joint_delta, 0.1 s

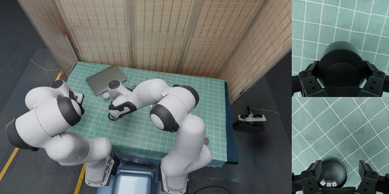R joints 24 19 24 -129 -14 146 60, 357 160 87, -1 0 -100, -72 -69 0, 60. L joints 16 -7 19 -159 5 152 75, 320 462 108, 0 0 -100, -100 -1 0, 67. Camera -137 -45 1171, 49 2 -87, 8 -100 2

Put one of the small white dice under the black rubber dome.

R514516500517481496509500 L500500500500500500500461
